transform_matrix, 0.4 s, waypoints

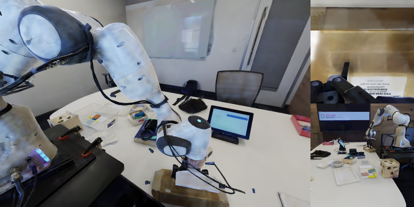R 298 -557 56, 0 0 -100, -33 94 0, 85. Camera -49 -613 633, 76 47 -46, 51 -86 -2
matrix: -0.944 -0.331 -0.002 0.298 -0.331 0.944 0.002 -0.557 0.001 0.003 -1.000 0.056; gripper: 0.085

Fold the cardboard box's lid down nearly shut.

matrix: -0.934 -0.357 -0.002 0.286 -0.357 0.934 0.001 -0.557 0.002 0.002 -1.000 0.089; gripper: 0.084
